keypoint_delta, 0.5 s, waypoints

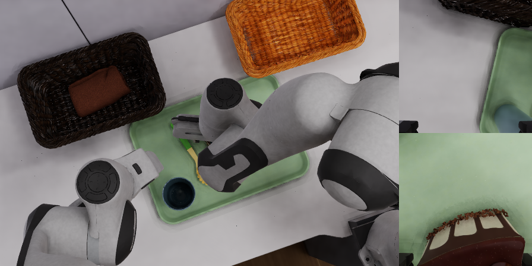R 47 1387 164, -2 98 -20, 99 0 -10, 78. L -156 1236 45, 0 100 0, 83 0 55, 77. Camera 1427, 1 99 13, 100 -1 0

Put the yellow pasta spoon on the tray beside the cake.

R500389485509504526500503528 L500500503504499503497500498
